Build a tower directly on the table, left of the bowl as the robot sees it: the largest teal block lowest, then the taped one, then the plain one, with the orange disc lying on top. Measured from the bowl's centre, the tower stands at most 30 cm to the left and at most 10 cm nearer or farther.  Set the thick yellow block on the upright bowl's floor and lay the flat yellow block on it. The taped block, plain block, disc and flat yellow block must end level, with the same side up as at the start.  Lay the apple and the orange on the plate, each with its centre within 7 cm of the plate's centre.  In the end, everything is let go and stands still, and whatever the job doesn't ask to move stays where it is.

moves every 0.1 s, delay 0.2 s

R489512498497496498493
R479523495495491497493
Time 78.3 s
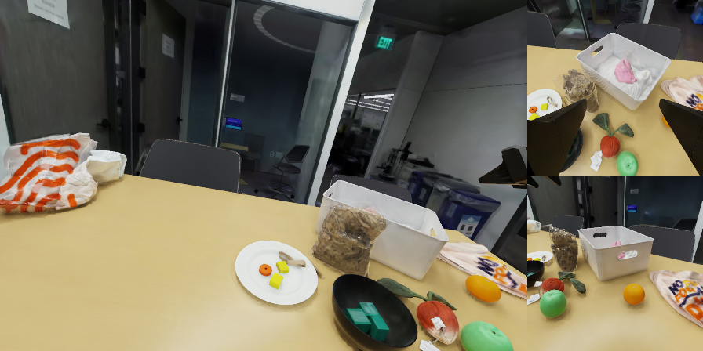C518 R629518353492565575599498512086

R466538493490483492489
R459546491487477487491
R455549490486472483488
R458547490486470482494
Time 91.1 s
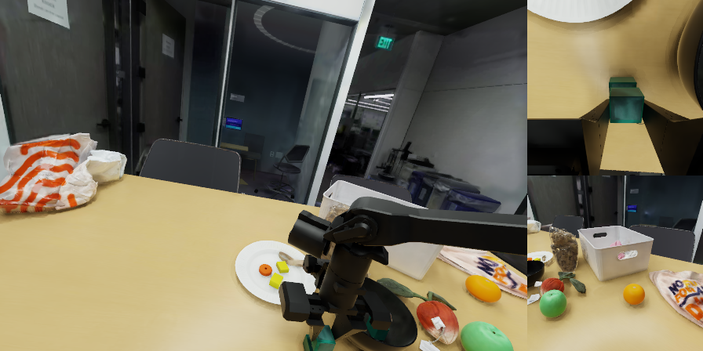C518 R545599318498600493600503506030

R501500500500500500517
hold
hold
hold
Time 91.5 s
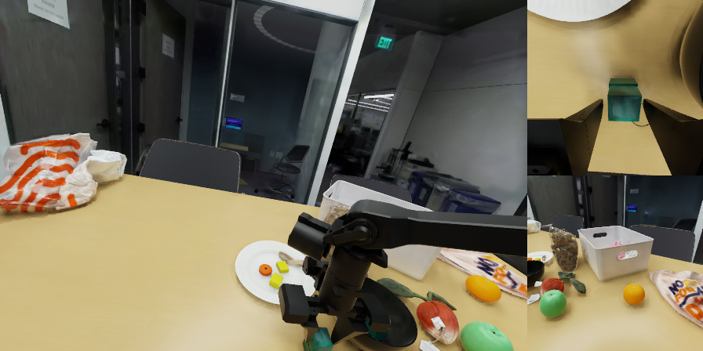C518 R545599318498600493600503506046

hold
R501488500
R502475500502500501500
R518462507505500505500
R534456512507500507500
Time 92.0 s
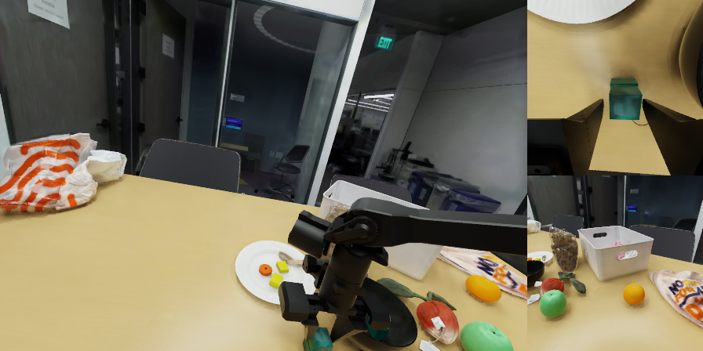C518 R546595317498600494600503506046

R551466519506500504495
R560477521505500500495
R564496522501500495500
R562506522498500492500
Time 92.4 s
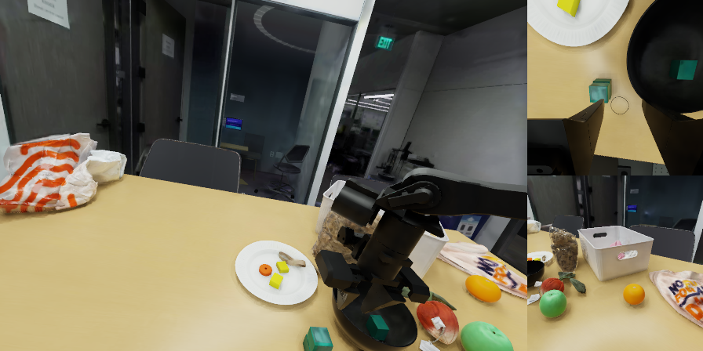C518 R563581324492600502599508506038

R543519515497500493500
R525524509497500496500
R508516503
R503505501
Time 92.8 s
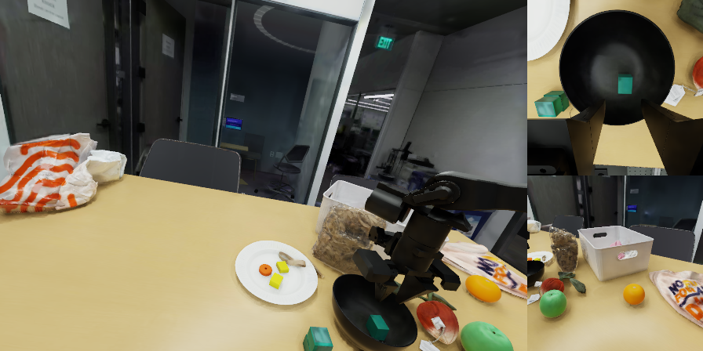C518 R581586331500600499600500506042

hold
hold
hold
hold
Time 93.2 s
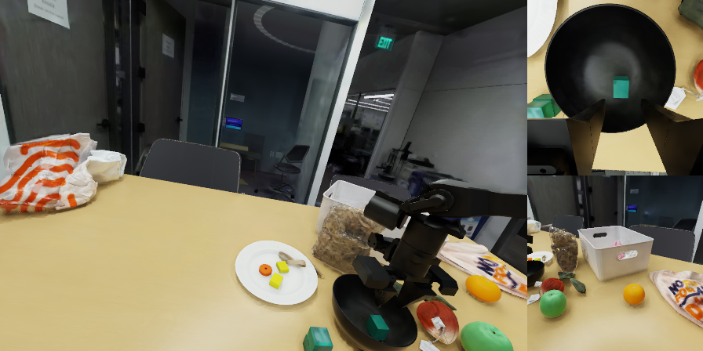C518 R582587331500600498600500507042

R499516501501501500500
R500532501
R500535501
R500530500
R500521501
R500514500
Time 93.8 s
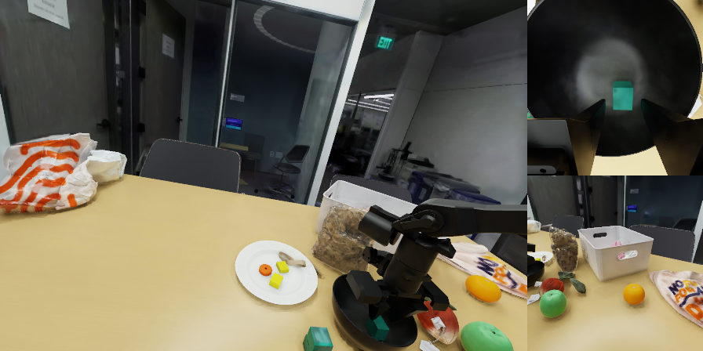C518 R582599331500600499600501506042

R500506501500501499460
R500503500500501499460
R500501500500500500474
R500500500500500500479
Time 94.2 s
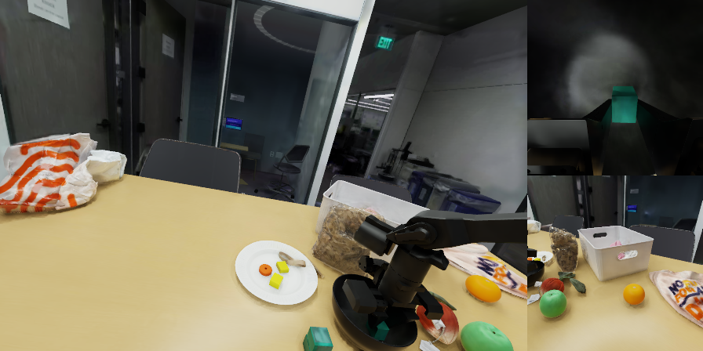C518 R582602331500600499600500505022

R501500500500500500479
R501501501500500500479
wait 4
R500487500
R500474499
R488456494
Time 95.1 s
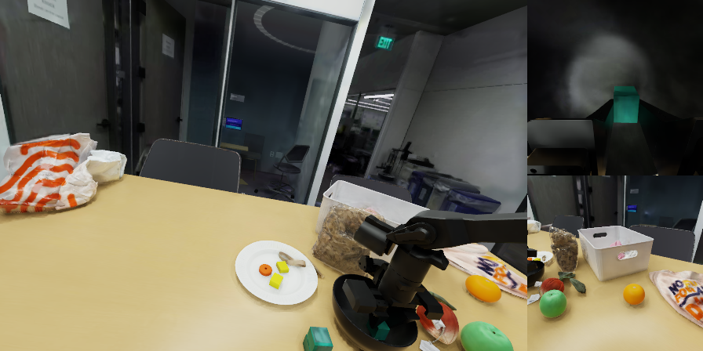C518 R582602331500600499600500505022

R476445488
R458451480501500501490
R447463475
R440483473501499502490
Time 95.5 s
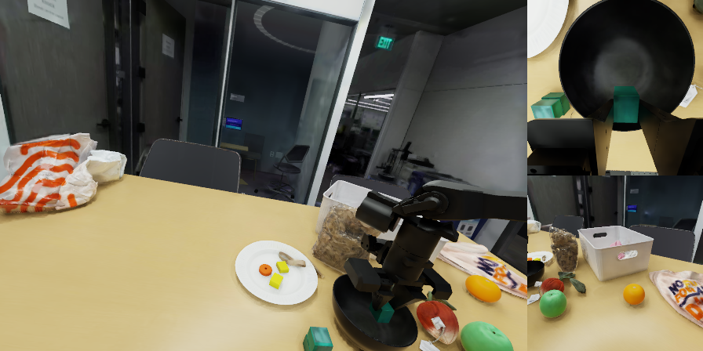C518 R574583327500600499600500506022

R439494472
R456511482
R474520490
R491515498
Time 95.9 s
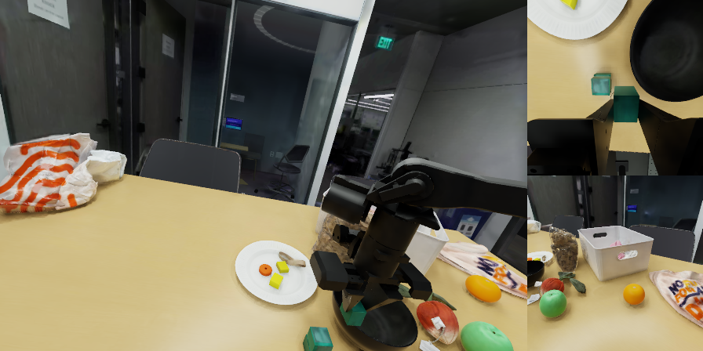C518 R551580316499600500600501507022

R496504499
hold
hold
hold
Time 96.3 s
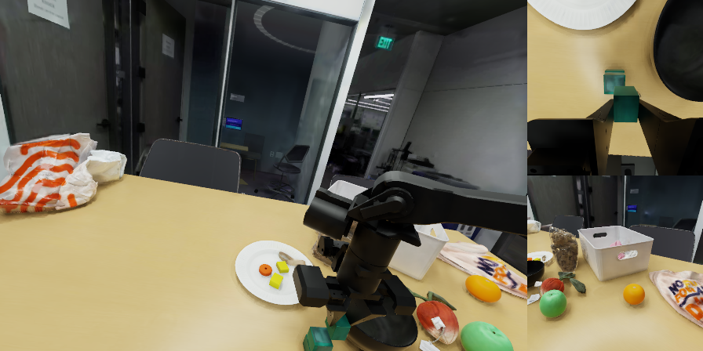C518 R549584316500600500600500507022

hold
R494505504
R489510508501501501490
R491514507
R495514504
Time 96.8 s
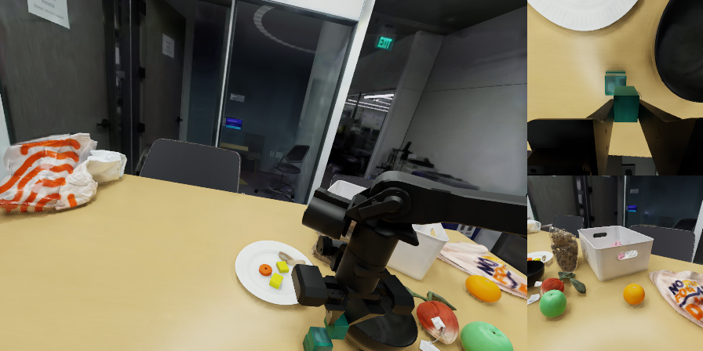C518 R547586317499600501600501506022

R498511501
R500508500
R500504500500500500518
R500501500500500500518
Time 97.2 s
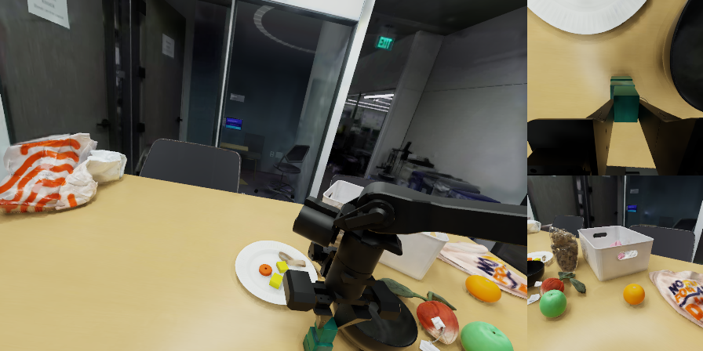C518 R545591318499600501600501506022

R500499500500500500517
hold
hold
hold
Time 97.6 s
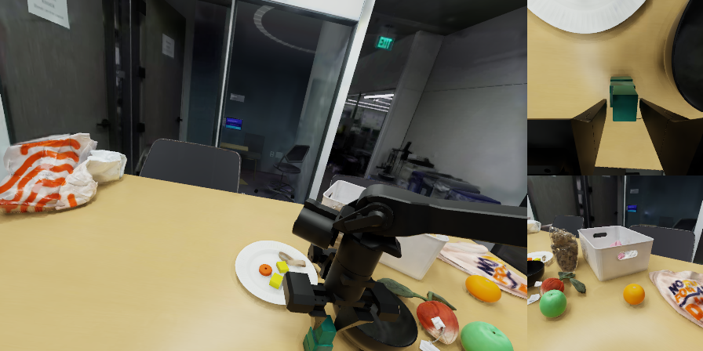C518 R545591318499600501600501506038

hold
R500488500
R501476500501499501500
R501465509502489503500
R501461518503480505500
R495476536507471507505
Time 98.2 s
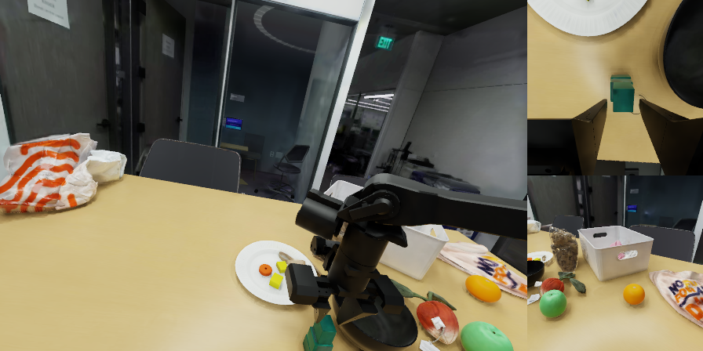C518 R545583319497600502600503510038

R490493548510466508505
R485509551512462507506
R483514550514462507500
R480521547516463507500
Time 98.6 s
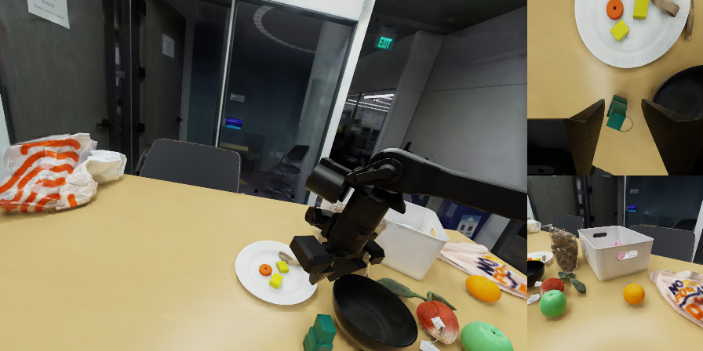C518 R542578336484598509584509553044

R478528546517465506500
R483529534513474504500
R489528520509483501500
R495516508504493501500
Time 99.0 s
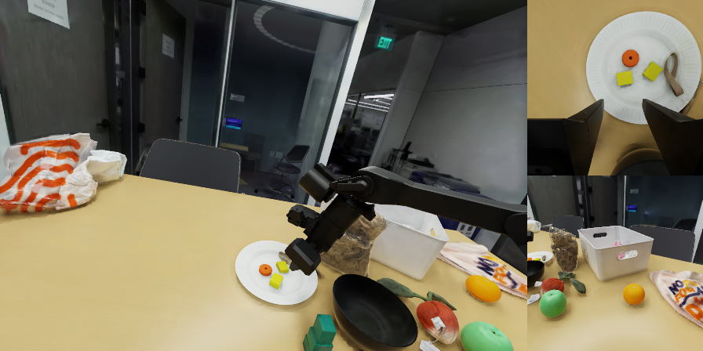C518 R534589354469594517550501587046

R498506503
hold
hold
hold
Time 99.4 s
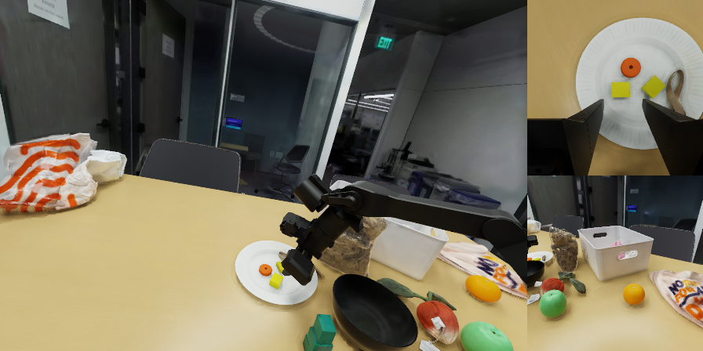C518 R533593355467593518545499589046

hold
R497515502499500499500
R493529503499499498500
R490531504
R490526505
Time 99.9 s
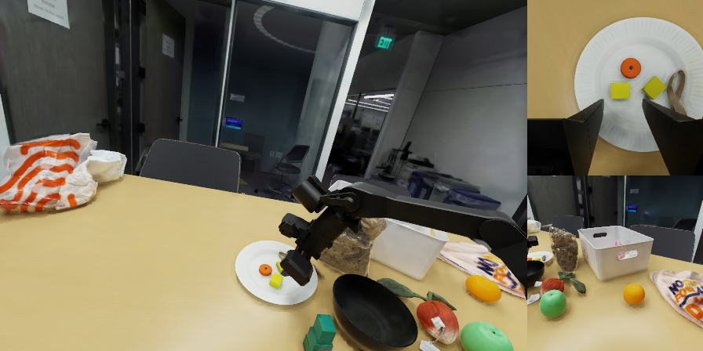C518 R532598356468593517544499590046

R492515504
R495511503
R498505502500500500460
R499501502500500501460
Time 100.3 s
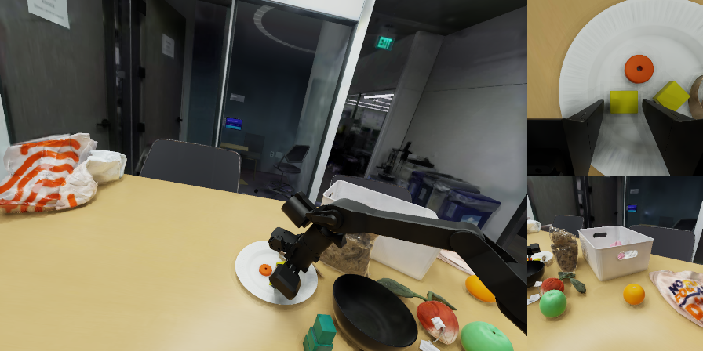C518 R529606357469594516544499590046

R499500500500500501468
R500500500500500500474
R500499500500500500474
R500499500500500500474
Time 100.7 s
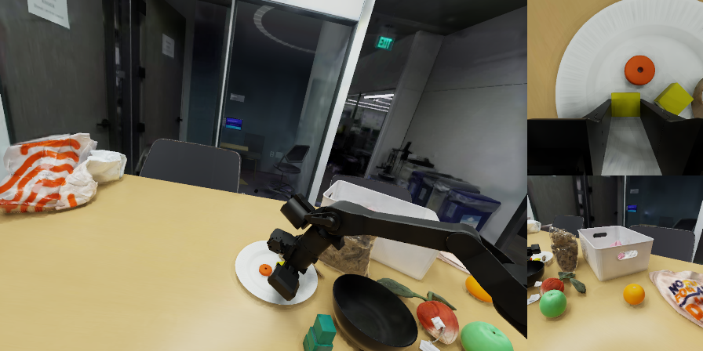C518 R529607357468593516544499590027

hold
hold
R504489498
R508478495
R522465489500500498490
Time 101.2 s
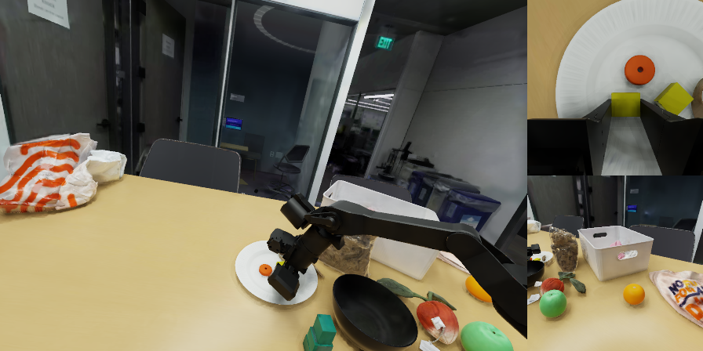C518 R529606357468593516544500590027

R535458484499500496490
R548462478497500495490
R554469476497500494490
R559480473497500493490
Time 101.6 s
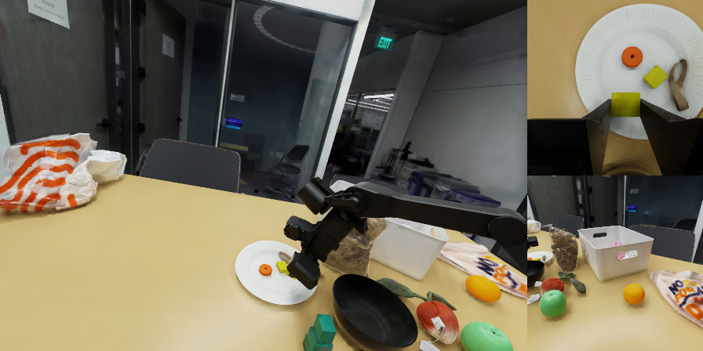C518 R541589351472595515544499590027

R561485473497500493490
R561496474497500494490
R560505474498500495490
R543516482499500496490
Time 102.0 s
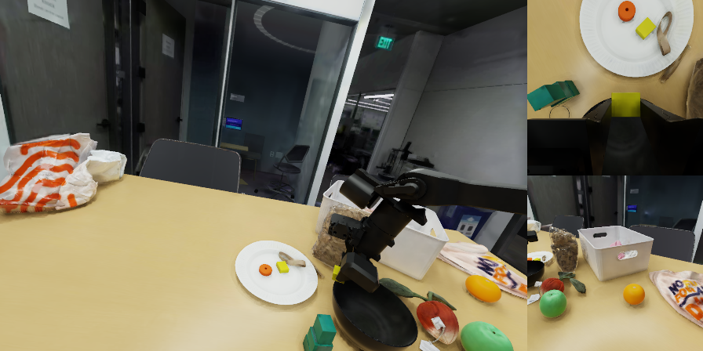C518 R565582341480597510544499590027

R525521490
R509515496
R503505498
hold
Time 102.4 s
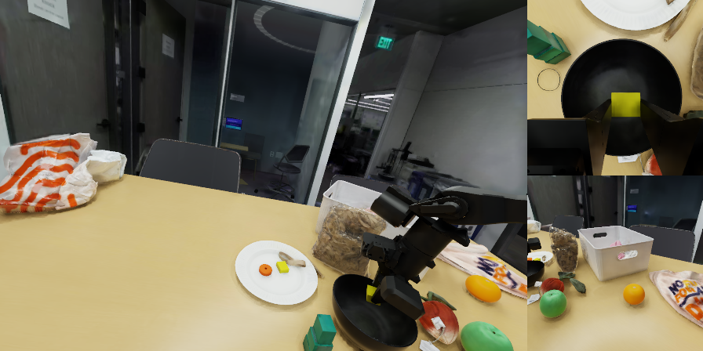C518 R578589336483598510544499590027

hold
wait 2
R500517499499500499490
R500533500
R500538500499500499490
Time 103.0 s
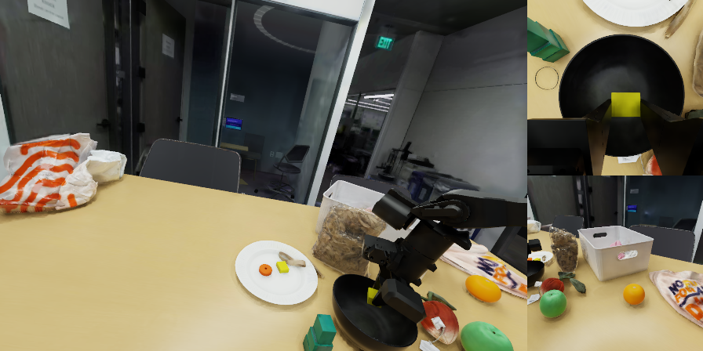C518 R578590336483598510544499590027

R500533500
R500522500
R500515500
R500506501500500499518
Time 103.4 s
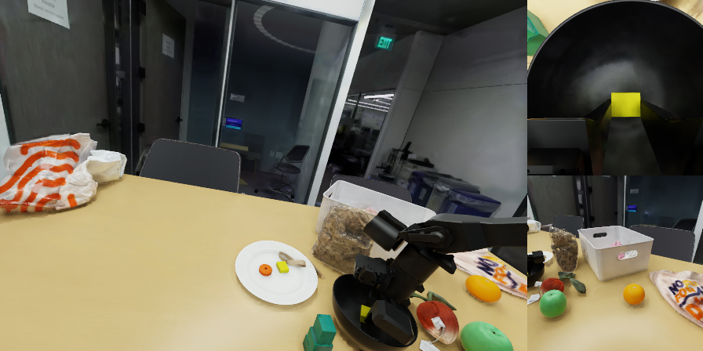C518 R578603335484598509544499590027

R500502500499500499518
R499499500500500500517
hold
hold
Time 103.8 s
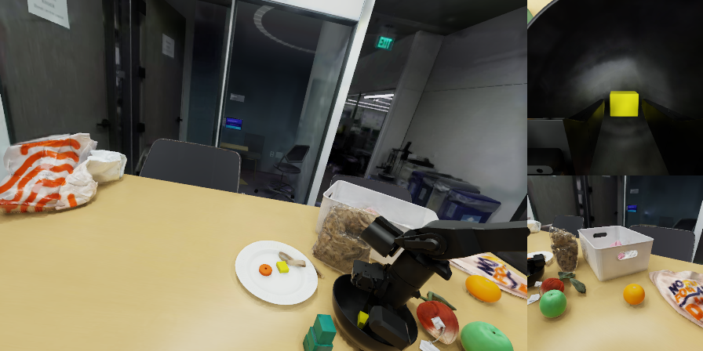C518 R578605335485598508544500590044

hold
hold
R500489501
R499479501501500501500
R490464504502500503500
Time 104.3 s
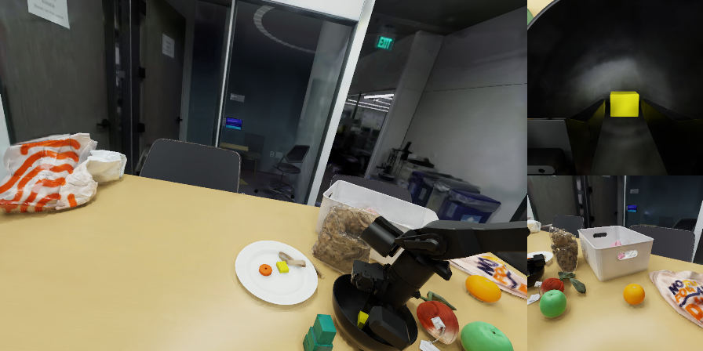C518 R578604335484598508544499590043

R480455507503500505500
R464459515504500508500
R454468521504500510500
R447483527505500510506
